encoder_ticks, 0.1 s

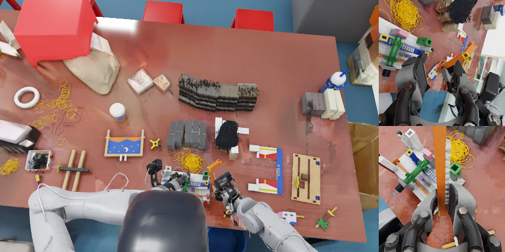R joints -65 -23 34 -113 -29 1 11, 393 -151 152, 58 62 -54, 65 -74 -15, 15. L joints 24 -54 -1 -123 -74 38 52, 393 -17 252, 66 -42 -62, 27 -63 72, 35. Camera 58 -50 1396, 44 2 -90, 8 -100 1
1311,1789,2434,763,1717,2060,2172,15,2323,1436,2036,643,1204,2484,2638,35

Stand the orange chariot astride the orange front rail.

1271,1813,2442,724,1764,2060,2098,0,2322,1435,2036,647,1204,2484,2637,36
